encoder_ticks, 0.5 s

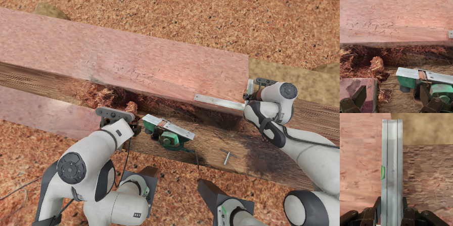R joints 0 24 4 -112 -7 148 9, 674 -262 130, 22 -3 -98, -1 -100 3, 35. L joints 4 -65 5 -163 2 125 7, 346 352 380, 47 0 -88, 0 -100 0, 88. Camera 277 147 1053, 21 5 -98, 23 -97 0
2043,2325,2092,771,1970,3730,2151,35,2093,1306,2104,195,2065,3467,2125,88

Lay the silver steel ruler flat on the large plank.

2029,2370,2110,808,1989,3735,2119,0,2093,1306,2104,195,2065,3467,2125,88
